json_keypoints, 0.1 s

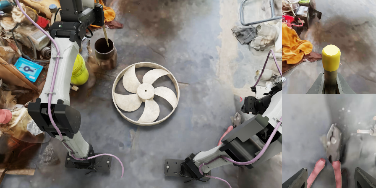R 255 -469 132, 10 -3 -99, -18 -98 1, 50. L 539 192 371, 88 -20 -43, -19 -98 6, 10. Camera -20 -4 898, 38 2 -92, 7 -100 1
{"right": {"points": [242.6, -465.1, 251.0, 261.0, -434.8, 131.1, 248.7, -503.4, 132.2]}, "left": {"points": [433.5, 216.0, 423.4, 535.9, 176.8, 372.4, 541.8, 206.6, 370.5]}}

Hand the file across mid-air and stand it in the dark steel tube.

{"right": {"points": [236.6, -471.8, 245.9, 243.8, -436.2, 126.2, 229.6, -505.3, 125.6]}, "left": {"points": [425.3, 223.3, 437.8, 533.6, 193.8, 394.2, 537.1, 213.5, 394.1]}}
